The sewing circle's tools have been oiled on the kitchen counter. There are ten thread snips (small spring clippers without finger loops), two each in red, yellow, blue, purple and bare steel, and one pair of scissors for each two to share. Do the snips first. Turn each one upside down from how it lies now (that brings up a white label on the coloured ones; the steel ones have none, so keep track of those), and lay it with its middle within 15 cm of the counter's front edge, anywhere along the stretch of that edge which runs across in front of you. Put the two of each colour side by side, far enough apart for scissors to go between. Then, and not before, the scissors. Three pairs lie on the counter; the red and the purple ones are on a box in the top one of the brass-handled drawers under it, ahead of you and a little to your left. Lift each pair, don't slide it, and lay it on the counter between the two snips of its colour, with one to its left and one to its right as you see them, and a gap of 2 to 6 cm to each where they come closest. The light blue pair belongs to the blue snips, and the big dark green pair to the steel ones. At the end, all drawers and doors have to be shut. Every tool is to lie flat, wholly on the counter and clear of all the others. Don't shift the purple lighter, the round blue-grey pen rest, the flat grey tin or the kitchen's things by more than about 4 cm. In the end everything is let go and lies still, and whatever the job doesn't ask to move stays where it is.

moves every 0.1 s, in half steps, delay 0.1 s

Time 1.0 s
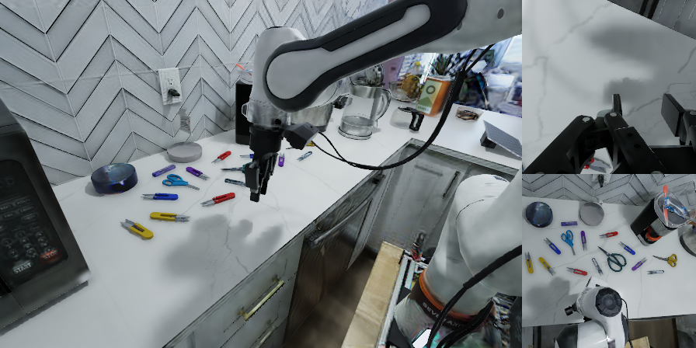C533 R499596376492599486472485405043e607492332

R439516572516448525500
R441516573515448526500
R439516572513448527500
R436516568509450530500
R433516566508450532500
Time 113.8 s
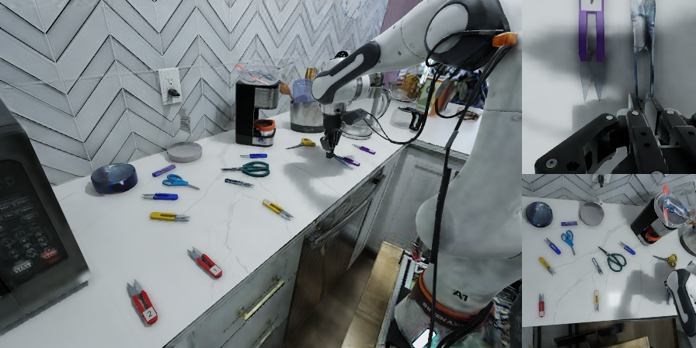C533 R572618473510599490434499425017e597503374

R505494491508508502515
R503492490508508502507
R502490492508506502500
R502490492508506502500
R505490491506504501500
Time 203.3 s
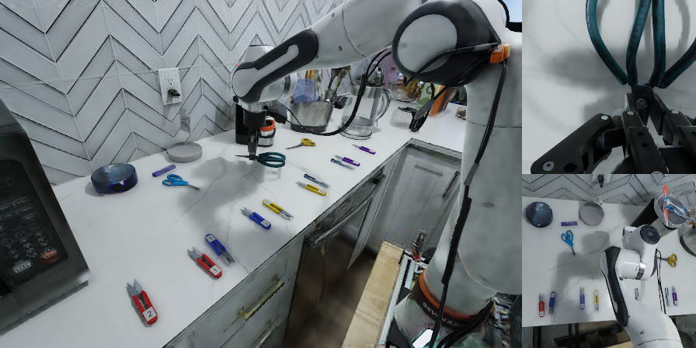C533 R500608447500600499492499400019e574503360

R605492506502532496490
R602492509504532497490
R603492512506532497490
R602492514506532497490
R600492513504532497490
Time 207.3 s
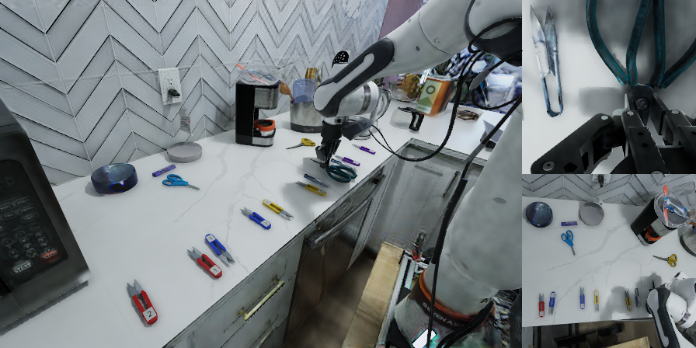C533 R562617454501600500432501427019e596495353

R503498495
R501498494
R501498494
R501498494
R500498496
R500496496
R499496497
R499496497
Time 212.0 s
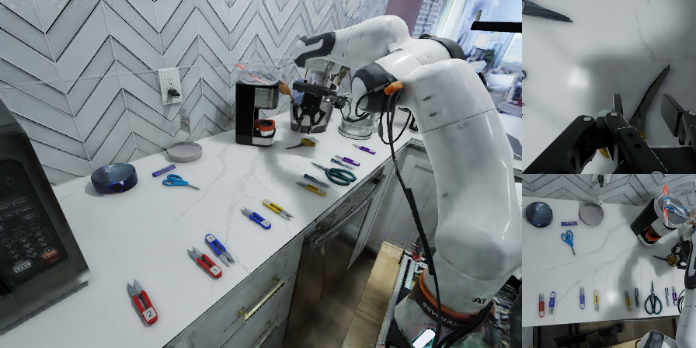C533 R546603495484595474414499551042e577525393

R484486517490540502500
R487488516492542502500
R487490516492546502500
R488490514493542501500
R488494514495548502500
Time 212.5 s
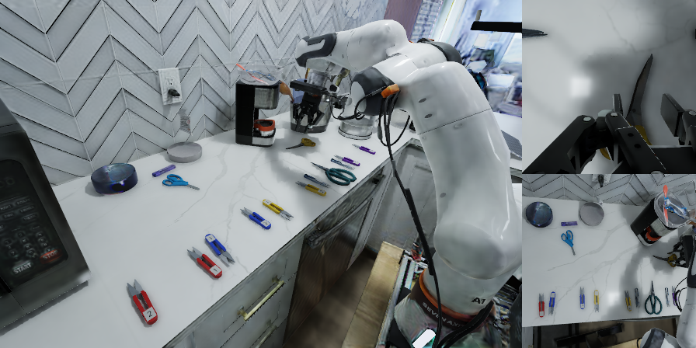C533 R544603498477594476428500569042e577527395

R489498512496554503500
R491498504496542503500
R494494494496528503500
R491486486495516504500
R490480485495512504500
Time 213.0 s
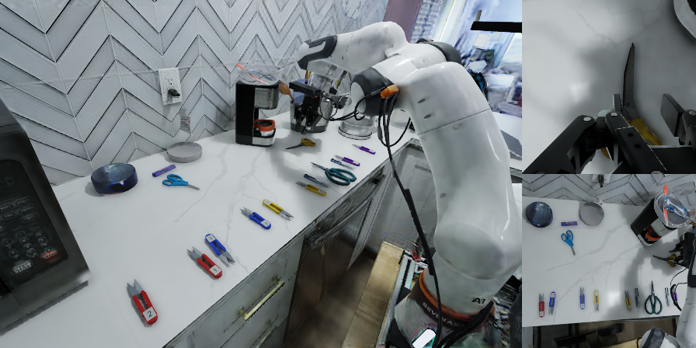C533 R544606501473594481442500582042e577527394

R491478484495510504500
R492478485496510503500
R494480486496506503500
R497486489
R498494490
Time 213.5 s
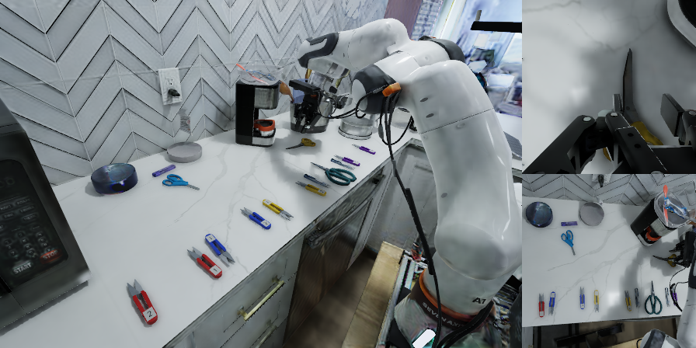C533 R543603500471594481446500584042e577526393

R501500494
R502504496
hold
hold
hold
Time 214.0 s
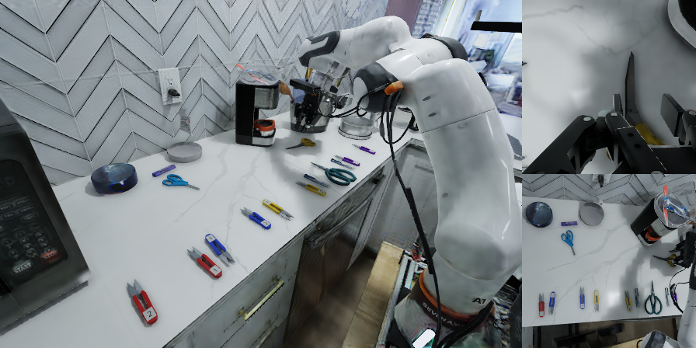C533 R543603499470593480446501584042e577525393

hold
hold
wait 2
R500528504
R497548505
R497552505
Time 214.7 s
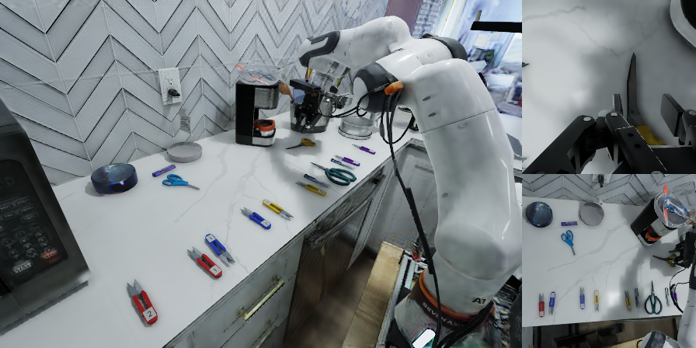C533 R543604498471593479446502584042e577525393

R498560508
R497558510
R496554512506498501500
R494546511506498501500
R494538511506498501500
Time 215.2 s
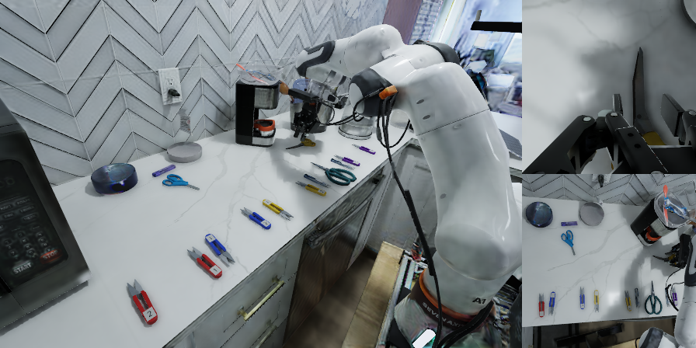C533 R543613498472593478447504585042e576528394

R495528509505498503500
R495524509507498504500
R497526510507496504500
R495528509507496504500
R495524509505496503500
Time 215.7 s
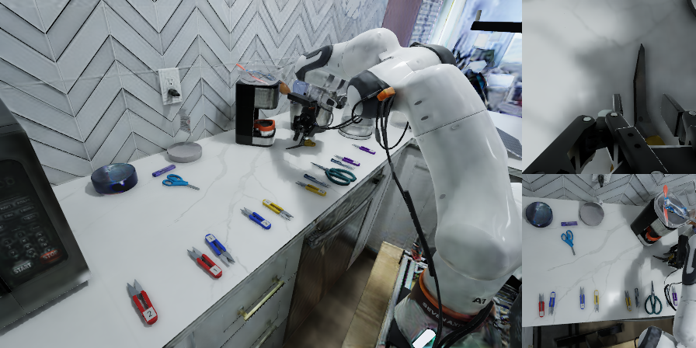C533 R543616498472593478447504585042e575529395

R495522509505498503500
R497518510505498503500
R497516510507498504500
R497514510508498502500
R497514510508496502500
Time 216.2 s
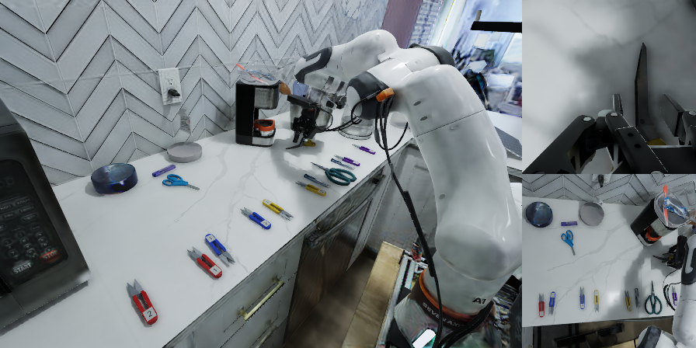C533 R543618498472593478447504585042e575529395

R496514507505496503500
R496514507505496503500
R497512505
R500508504504498502460
R500504504502500501460
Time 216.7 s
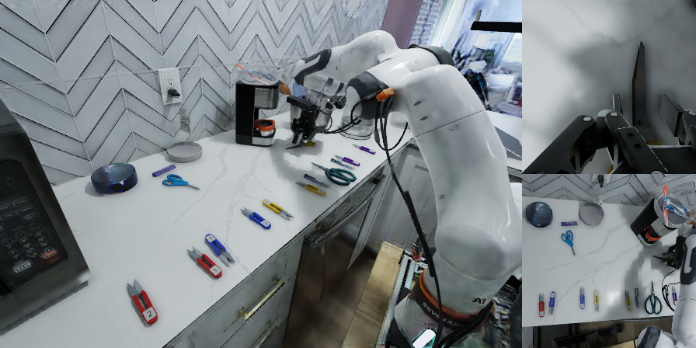C533 R543619499471594479446502584038e575529395

R501502503502500501461
R501502503502500501472
R502500501502500501482
R502500501502500501488
R503500499500500500488
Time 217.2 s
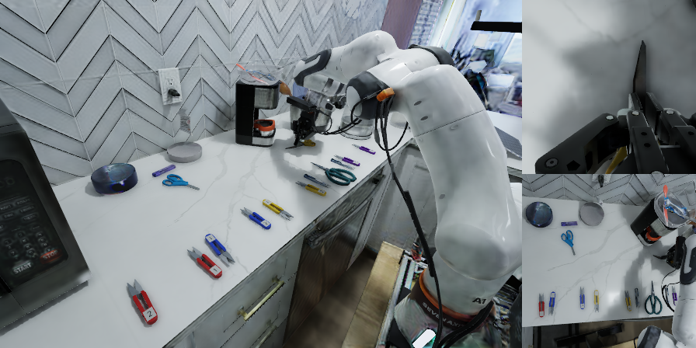C533 R543620500471594480446501584012e575529395

R501500498500500500488
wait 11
R502478496
R502456496
R499442481500482500490
R497432462498468499490
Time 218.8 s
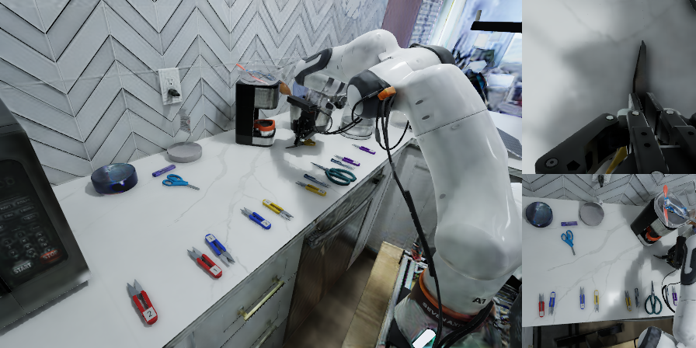C533 R543617499471594481445500583012e575528394

R495438441498454499490
R494448426498448499490
R493462412498448499490
R494472401496450498490
R494476392496450498490
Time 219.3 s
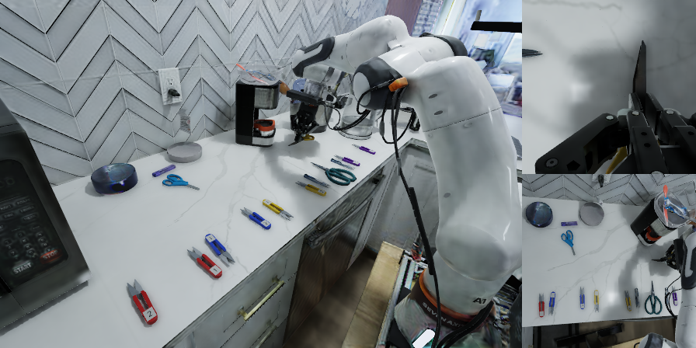C533 R541610488479594473422500563012e576521389

R497478392496452498490
R498478390497452501490
R501478392497452501490
R502480394499452502490
R502482399502454501490
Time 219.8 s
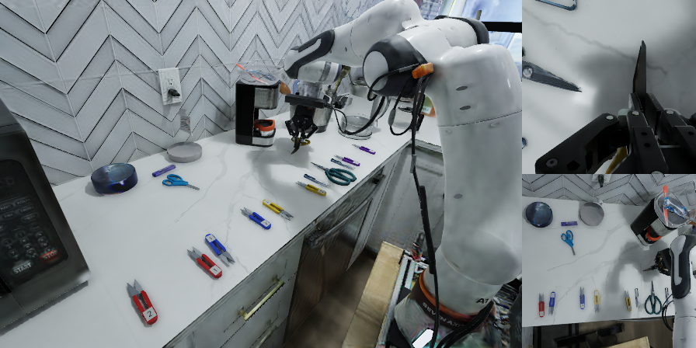C533 R538609468489593465406502534012e576512379

R500484402502454501490
R501486405504454502490
R500486407504454502490
R501488410504456502490
R502488411504456502490
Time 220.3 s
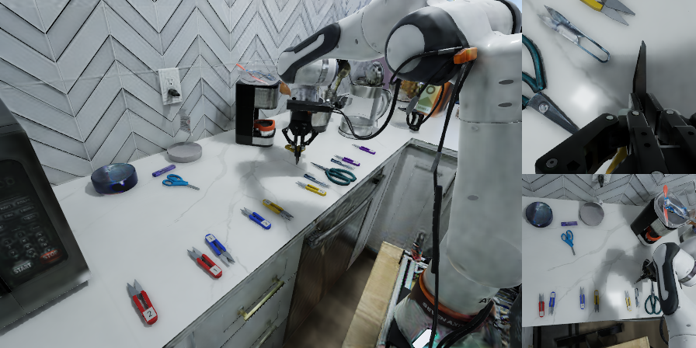C533 R536607447502593463400502499012e580504367

R503488413505456503490
R502488415505456503490
R502488415505456503490
R502490415504456502490
R501492417504456502490
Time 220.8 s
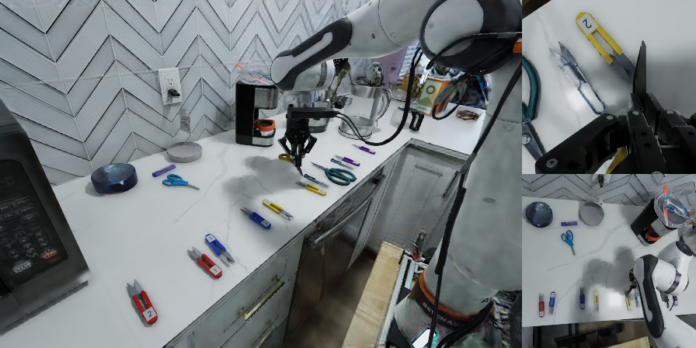C533 R534607430512593465404501471012e584498358

R501494421504458502490
R499496425505460503490
R501498435505462503490
R502500442504462505490
R502502454503462504490
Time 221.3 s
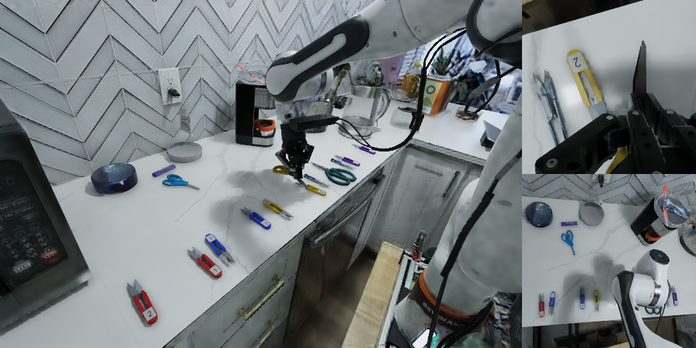C533 R533608412522593470419501442012e590495349

R502504462503464504490
R502500483503476504490
R501506494503482504490
R501512503504486502490
R500514504504488502490
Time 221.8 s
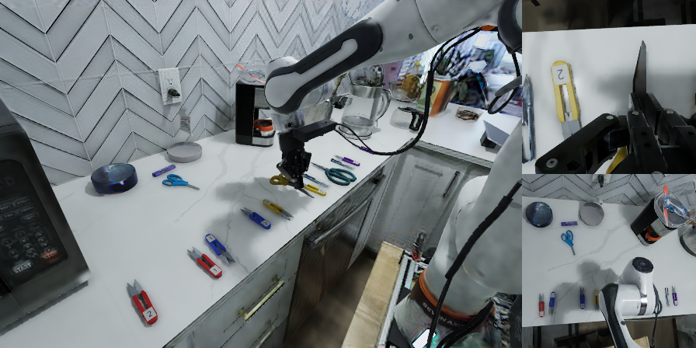C533 R533610406526593474430500429012e593494346

R498510508504494502490
R498508512
R498508517
R499510520
R498512521
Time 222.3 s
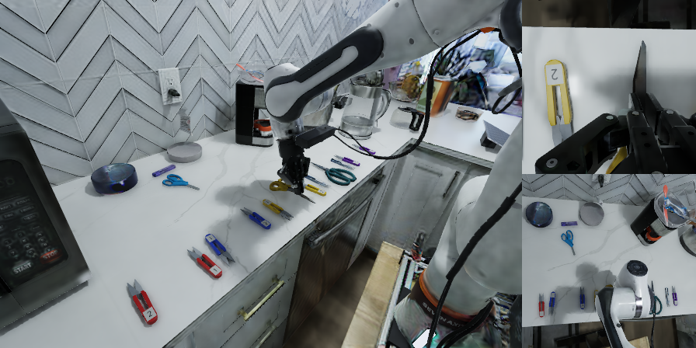C533 R533614404527593476433501426012e593494346

R498512521
R497508523
R494504524
R494500524
R494500524
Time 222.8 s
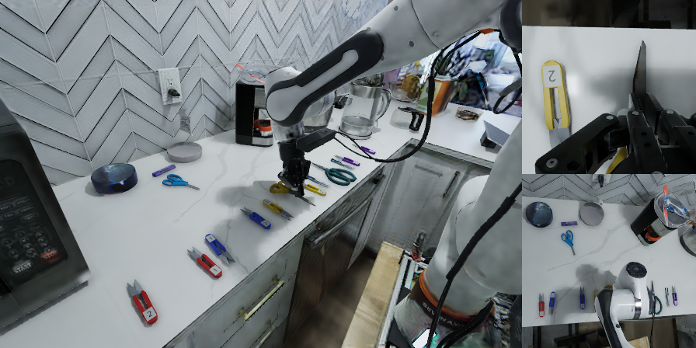C533 R533615404527593476433500426012e593494346

R494500524
R494500524
R495500522
R496498520
R496498516
R495498509
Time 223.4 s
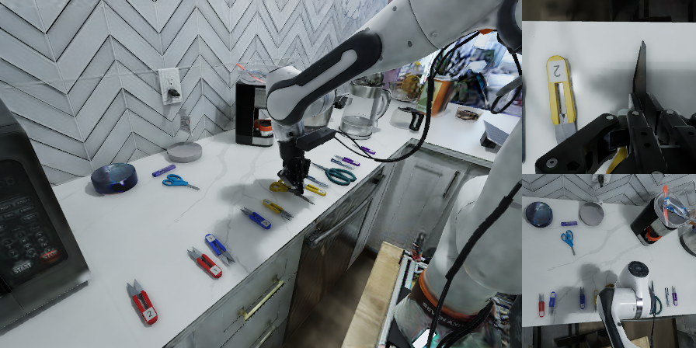C533 R533615406526594477432501427012e592494346

R496500503
R497500496
R500498496
R501498494
R503496495
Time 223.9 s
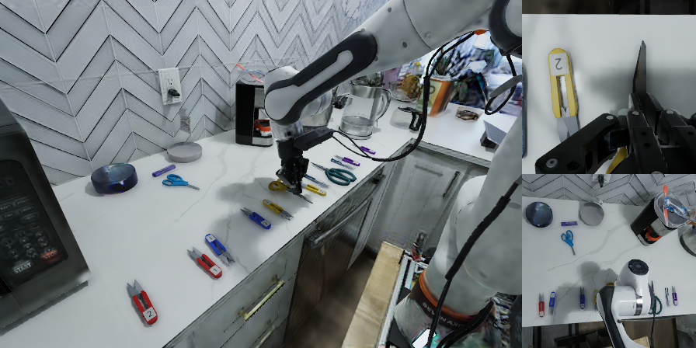C533 R532615407526594477432501427012e591494347

R504496497
R504496497
R503496495
R503496495
R503496495
R502496496
R500496496
R499496497
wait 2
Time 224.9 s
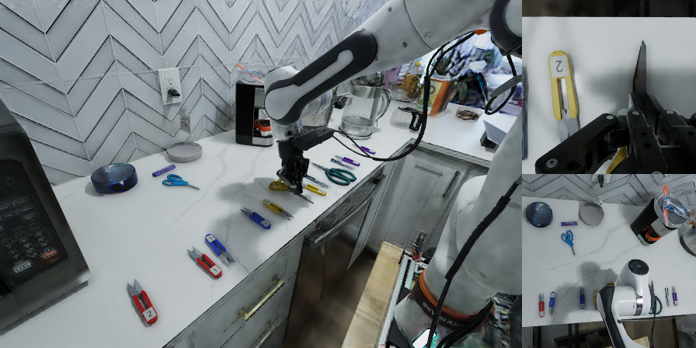C533 R533615407527594477432501427012e591494347

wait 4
R501512498
R501522498
R501526498
R500530500
R496528503500500500518
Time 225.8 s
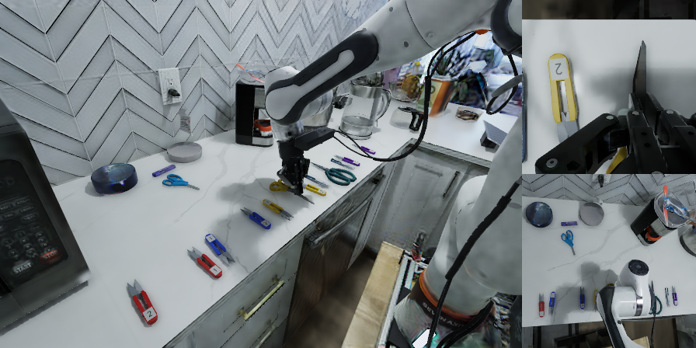C533 R533616406527593476432501427012e591494347

R495524504501500503518
R493522505501500503518
R492520507501500503509
R492520507
R492520507
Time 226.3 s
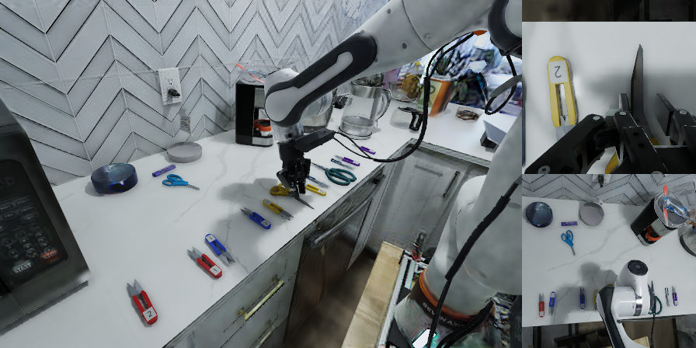C533 R534616406528593476432501427030e591494347

R493518505
R494514503
R497508501
hold
hold
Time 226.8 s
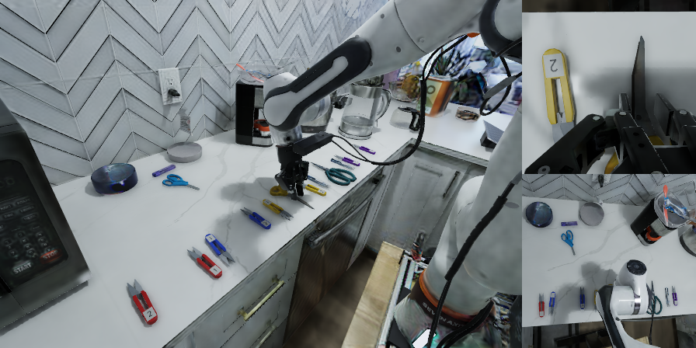C533 R533619407527593476431501427030e590495348

R501478498
R503462499
R490436502503494506500
R481414501509488509500
R462410500510484512517
R448414499510480510517
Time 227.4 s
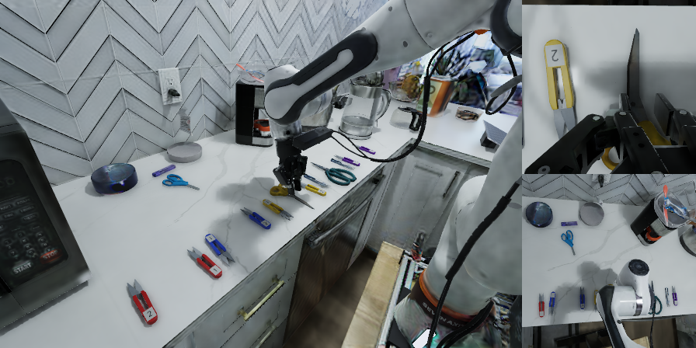C533 R527611408521596481434499425038e592494346

R438430501511480508514
R431446506510480507500
R426460511510482507500
R421470517510482507500
R412478521510482507500
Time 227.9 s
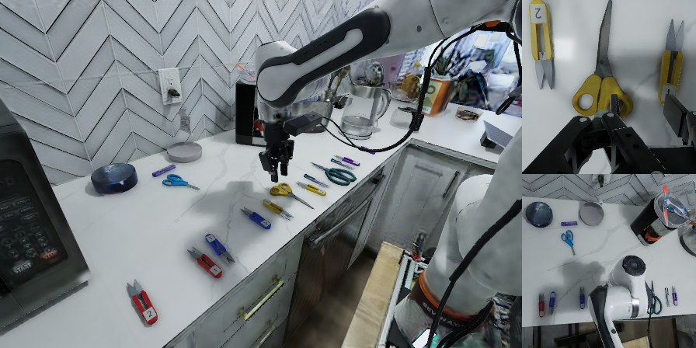C533 R515602408515598488440499420047e593493344

R406482522510482507500
R404486523509482509500
R401488524509484509500
R400488521508484511500
R398490520508484511500
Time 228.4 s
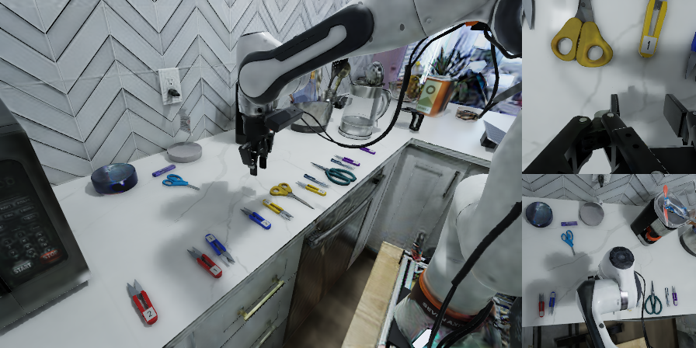C533 R498599410508600496448501415047e587495346

R397492520507482513500
R397494520507482513500
R397496520507482513500
R397498520507482513500
R397498520507484513500
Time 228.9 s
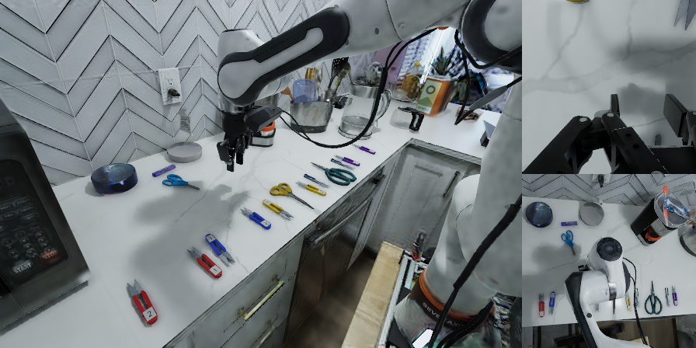C533 R479598413498600502456501410047e579498349

R394500520507484513500
R394500520507482513500
R394502520506482514500
R392504519504482514500
R395504519504482514500
